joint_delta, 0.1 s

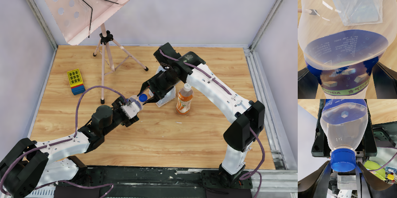R joints 40 103 105 -67 -23 88, 255 34 250, 4 53 -85, -67 -61 -42, 29. L joints -39 66 17 34 2 27, 279 93 129, 73 -63 -27, -68 -60 -42, 66. Camera -164 5 960, 50 1 -86, 1 -100 -1

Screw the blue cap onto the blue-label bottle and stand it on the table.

R497496495507514553471 L503501488507490506459
